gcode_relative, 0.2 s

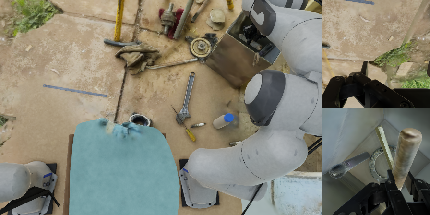R 550 -582 236, -14 -8 -99, -5 100 -7, 22. L 348 411 388, 48 0 -88, 2 100 1, 88. Camera 27 -78 1029, 27 -11 -96, -3 -99 11

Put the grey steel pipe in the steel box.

T1 G91 G1 X0.2 Y-0.2 Z-6.2 A0.2 B0.6 C0.0 S0.4
T2 G91 G1 X0.0 Y0.0 Z0.0 A0.0 B0.0 C0.0 S87.6
